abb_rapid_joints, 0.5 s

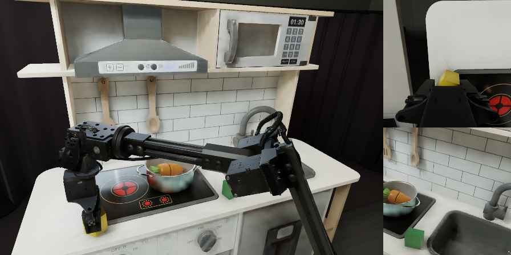R joints 46 28 -26 0 88 -40, 281 293 33, 0 1 -100, 100 -7 0, 39. Camera -100 291 351, 83 -40 -38, -42 -91 3
MoveAbsJ [46.2,27.8,-26.0,-0.5,88.0,-39.8], vmax, fine, tool0;
g_MoveTo 39.4;

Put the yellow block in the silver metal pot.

MoveAbsJ [45.8,27.5,-27.3,-0.5,89.6,-40.3], vmax, fine, tool0;
g_MoveTo 0.0;
